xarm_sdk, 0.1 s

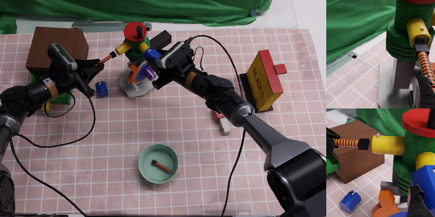R 440 15 211, 63 70 -33, 75 -67 0, 35. L 416 172 209, 64 -71 -30, -74 -67 -1, 8. Camera 10 -3 912, 37 -1 -93, 1 -100 1
right.set_servo_cartesian([440.2, 15.4, 211.4, -179.5, -70.4, 47.7])
right.set_gripper_position(297)
left.set_servo_cartesian([416.4, 172.5, 209.5, -178.9, -72.6, -49.0])
left.set_gripper_position(72)

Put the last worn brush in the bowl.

right.set_servo_cartesian([440.8, 13.5, 212.4, -179.3, -70.5, 47.4])
right.set_gripper_position(0)
left.set_servo_cartesian([406.7, 179.1, 210.4, -178.4, -72.9, -50.1])
left.set_gripper_position(0)
